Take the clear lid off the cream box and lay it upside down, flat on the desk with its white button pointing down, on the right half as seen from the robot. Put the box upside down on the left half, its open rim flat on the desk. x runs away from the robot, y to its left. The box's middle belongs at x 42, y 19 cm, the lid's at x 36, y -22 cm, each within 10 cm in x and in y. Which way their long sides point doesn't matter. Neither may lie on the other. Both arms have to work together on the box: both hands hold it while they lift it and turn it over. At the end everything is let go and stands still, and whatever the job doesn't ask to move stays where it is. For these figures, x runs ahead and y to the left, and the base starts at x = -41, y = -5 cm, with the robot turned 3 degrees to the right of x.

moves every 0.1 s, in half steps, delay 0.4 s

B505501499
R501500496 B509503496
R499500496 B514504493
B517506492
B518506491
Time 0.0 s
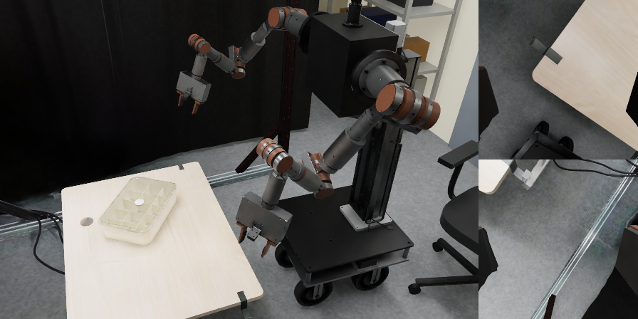C534 R438731697470595492419479554072e497709753 L507733481474596489417484554072e564715531 E500550

B519507491
B519507491
B519507490
B518507490
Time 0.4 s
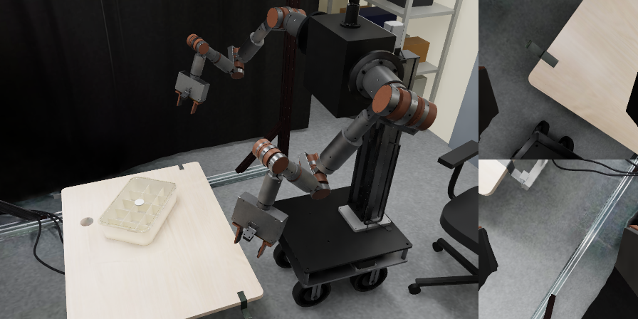C534 R436731697470595492419479555072e495709752 L503733480474596489418484554072e561715530 E500550

B518507490
B518507490
B518507490
B519506490
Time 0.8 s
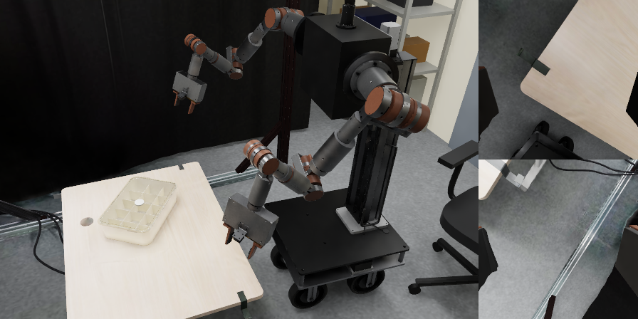C534 R433731697470595493420479556072e493709751 L496733479473596489419484556072e555715528 E500550

B519506490
B519506490
B518507490
B518507491
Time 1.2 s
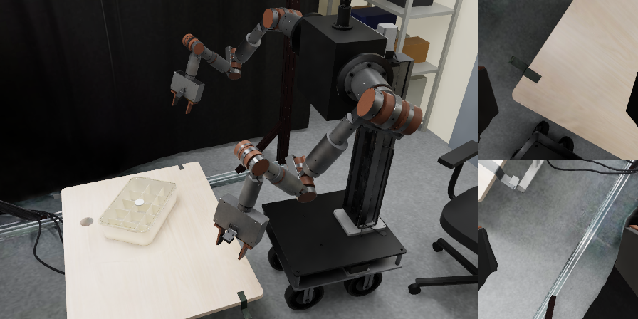C534 R431731697469595493421479558072e492709751 L490733479473596490420484557072e549715526 E500550

B518507490
B518507490
B518507490
B519507490
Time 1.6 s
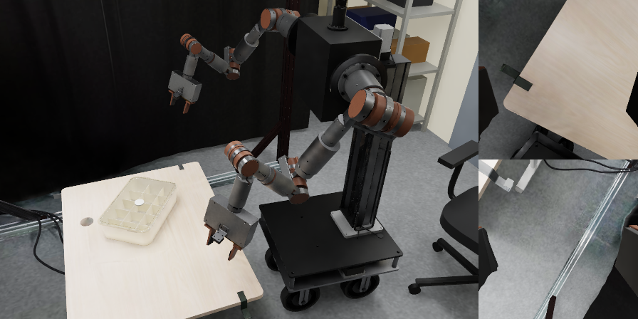C534 R428731698469595494422479559072e490709750 L483733478473596490421484559072e543715524 E500550

B519507490
B519507490
B519507490
B518507490
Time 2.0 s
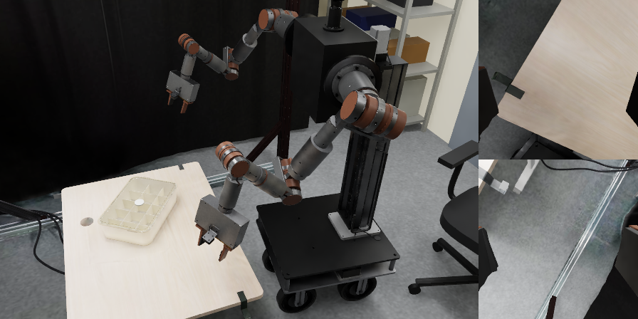C534 R426731698469595494423479561072e488709749 L476733478473596491422484560072e537715523 E500550

B518506490
B518506490
B518506491
B518507491
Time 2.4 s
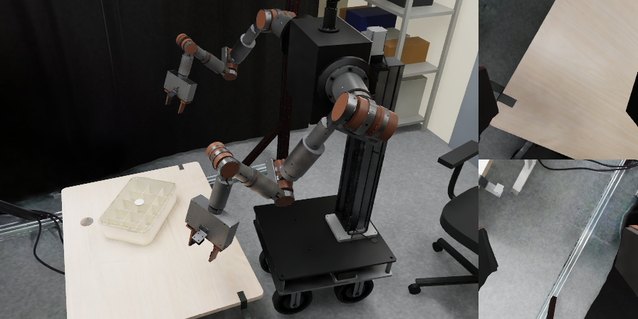C534 R423731699469595495425479562072e487709749 L469733477473596491423484562072e531715521 E500550

B518507490
B518507490
B519507490
B519507490
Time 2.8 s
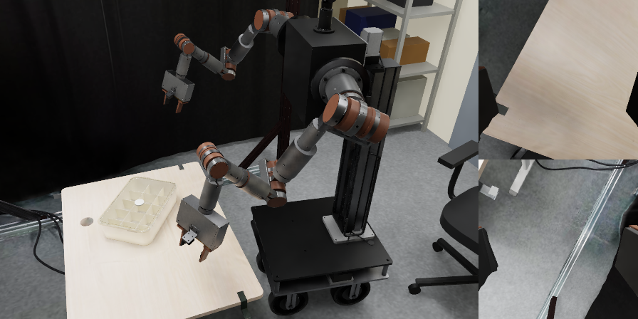C534 R420731700469595496426479563072e485709748 L462733477472596492424484563072e525715520 E500550

B519507490
B519507490
B518507490
B518507490
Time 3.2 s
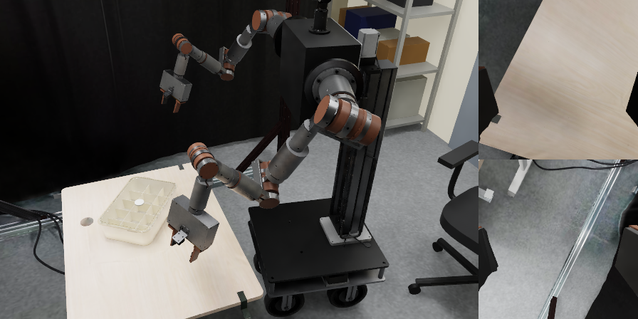C534 R417731700469595496427479565072e483709748 L456733477472596492425484564072e519715519 E500550

B518507490
B518507490
B518507491
B518507491
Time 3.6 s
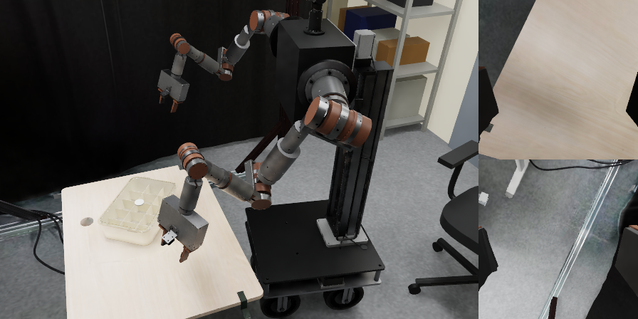C534 R415731701469595497428479566072e481709747 L449733477472596493427484566072e513715517 E500550

B518506490
B518506490
B519506490
B519507490
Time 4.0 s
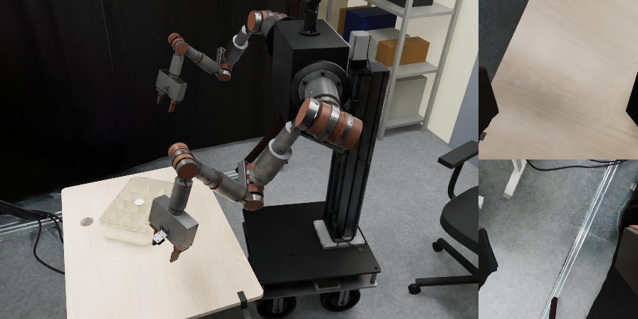C534 R412731702469595497429479567072e480709747 L442733477472596493428484567072e507715516 E500550

B519507490
B518507490
B518507490
B518507490
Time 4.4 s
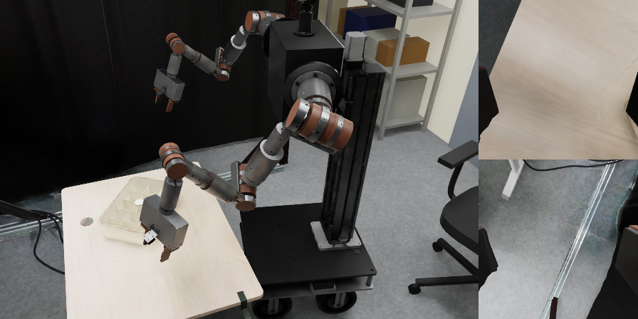C534 R410731703469595498431479569072e478709746 L435733478472596494429484569072e501715516 E500550

B518507490
B518507490
B518507491
B518507490
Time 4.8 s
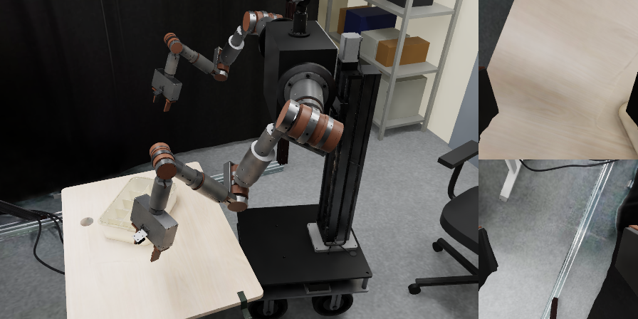C534 R407731704469595499432479570072e476709746 L428733478472596495430484570072e495715515 E500550

B518507490
B518507490
B519507490
B519507490
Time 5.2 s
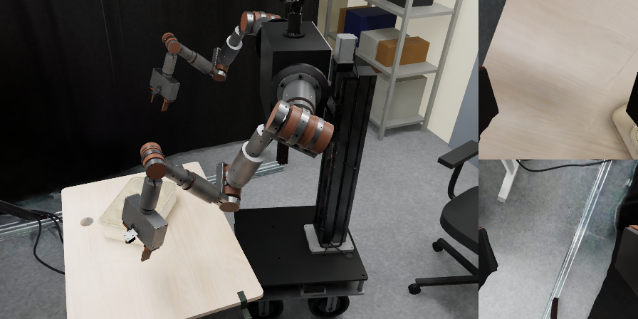C534 R404731705469595499433479571072e474709746 L422733479472596495432484571072e489715514 E500550

B519507490
B518507490
B518507490
B518507491
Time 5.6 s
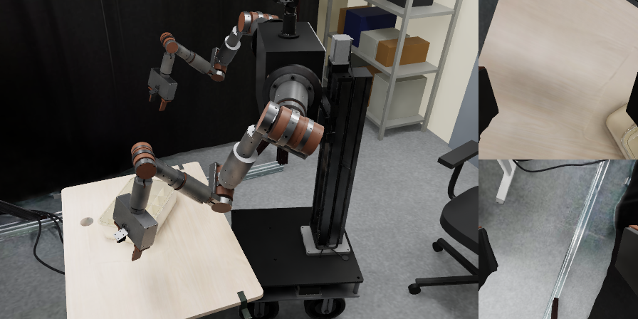C534 R402731706469595500435479572072e472709745 L415733479472596496433484572072e483715514 E500550

B518507491
B518507490
B518507490
B518507490
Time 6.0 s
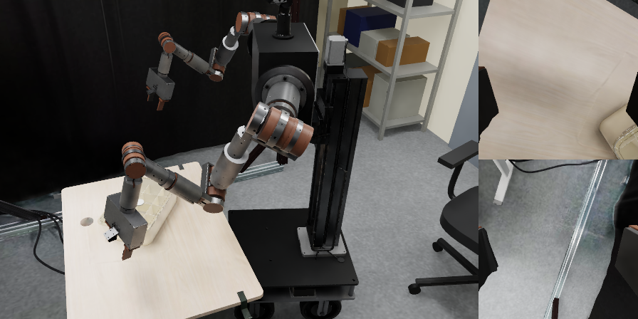C534 R399731707469595500436479574072e471709745 L408733480472596496434484574072e477715513 E500550

B518507490
B518507490
B518507490
B518507490
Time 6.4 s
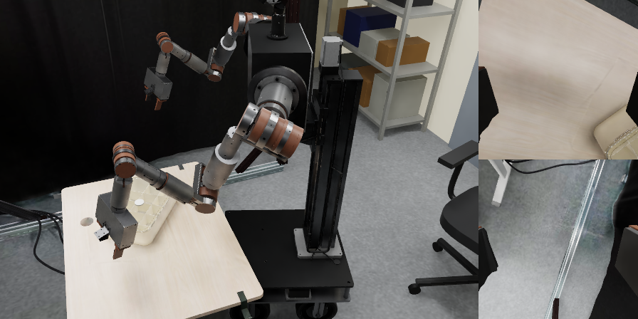C534 R397731708469595501437479575072e469709745 L401733481471596497436484575072e471715513 E500550

B518507490
B514505493
B509503496
B505502497
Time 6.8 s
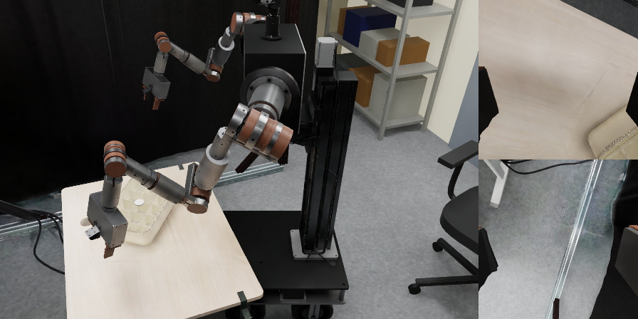C534 R394731709469595501439479576072e467709744 L395733482471596497437483576072e465715513 E500550

hold
hold
hold
hold
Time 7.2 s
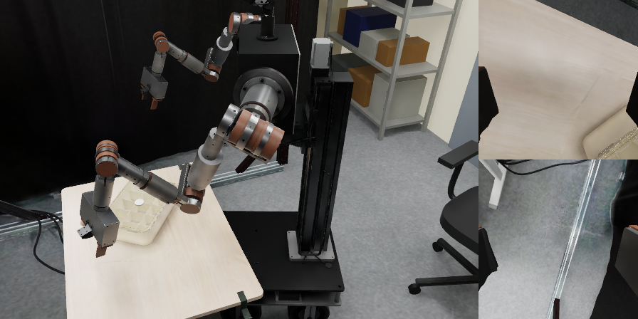C534 R392731709469595502440479577072e465709744 L390733483471596498438484577072e460715512 E500550

hold
L498500502e500500500
L494504506500506500500e498500496
L490512514502514498500e498502490
L486518522504520496500e496502486
L483522528504524496500e496502482
L481528534506528496500e496504478
